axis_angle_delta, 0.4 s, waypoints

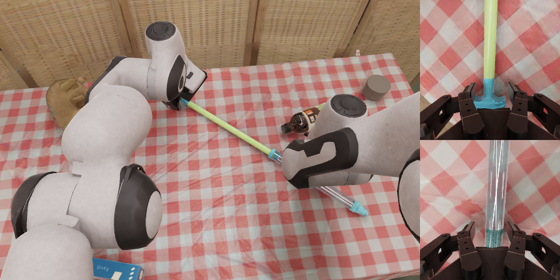R 481 -304 21, 0 0 -100, -74 68 0, 52. L 780 19 26, 13 -10 -99, -74 66 -16, 52. Camera 131 19 891, 49 -7 -87, -13 -99 0

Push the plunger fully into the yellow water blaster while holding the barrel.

right gripper: 5.2
left position: 0.0 0.4 0.0; rotation: 0.12 0.63 -0.76 1.1; gripper: 5.2
